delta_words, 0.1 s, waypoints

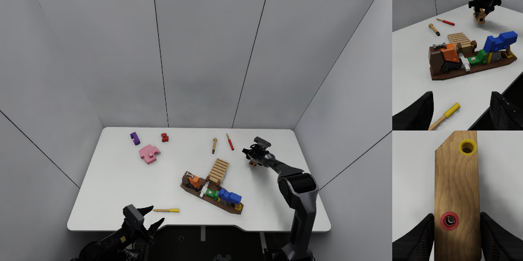R 339 911 566, 28 86 42, 84 0 -55, 39. L -127 754 225, 62 45 65, 73 0 -69, 52. Camera 970, 2 77 63, 100 -2 0

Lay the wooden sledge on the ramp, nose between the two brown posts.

R up 2 tipaway 0 close 39 L right 0 tipaway 0 close 1
